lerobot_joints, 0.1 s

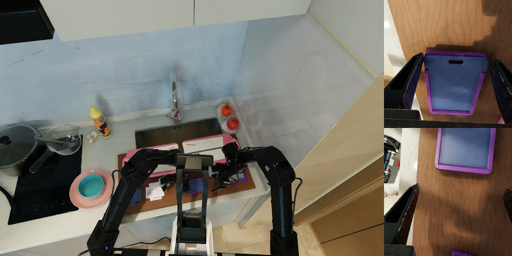R joints 26 109 -71 21 31 -80, 304 -87 57, -17 63 -75, 97 26 0, 86. L joints -51 122 -96 50 20 -151, 277 44 43, -2 2 -100, 98 20 -1, 67. Camera -104 2 1071, 57 1 -82, 4 -100 1
{"right_j1.pos": 25.8, "right_j2.pos": 109.5, "right_j3.pos": -70.7, "right_j4.pos": 21.5, "right_j5.pos": 30.7, "right_j6.pos": -80.1, "right_grip.pos": 92, "left_j1.pos": -51.4, "left_j2.pos": 122.1, "left_j3.pos": -95.8, "left_j4.pos": 49.6, "left_j5.pos": 19.8, "left_j6.pos": -151.3, "left_grip.pos": 72}

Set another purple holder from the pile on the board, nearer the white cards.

{"right_j1.pos": 24.5, "right_j2.pos": 106.5, "right_j3.pos": -76.9, "right_j4.pos": 32.4, "right_j5.pos": 22.9, "right_j6.pos": -82.8, "right_grip.pos": 93, "left_j1.pos": -52.2, "left_j2.pos": 120.3, "left_j3.pos": -97.8, "left_j4.pos": 53.7, "left_j5.pos": 20.9, "left_j6.pos": -142.9, "left_grip.pos": 54}
